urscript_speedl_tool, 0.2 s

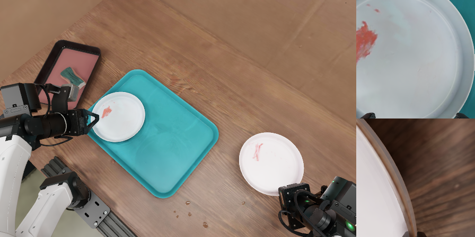R 289 677 33, -6 92 38, 21 38 -90, 3. L -254 626 241, 44 78 46, 90 -41 -17, 42. Camera 761, 0 93 36, 100 0 0

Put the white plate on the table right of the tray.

speedl(in_tool([0.073, 0.117, -0.044, -0.04, 0.03, 0.25]), a=5) # right
rq_move(255) # right
speedl(in_tool([0.009, -0.056, -0.006, 0.09, -0.34, -0.28]), a=5) # left
rq_move(141) # left
